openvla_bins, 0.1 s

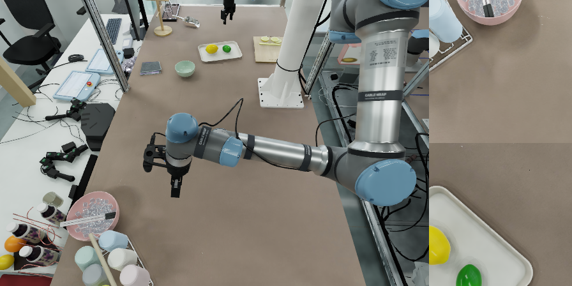R 95 -874 1631, 0 57 82, 61 -65 45, 76. L -132 137 788, -17 57 80, 0 -81 58, 88. Camera 1010, -1 -58 -82

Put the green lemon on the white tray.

done
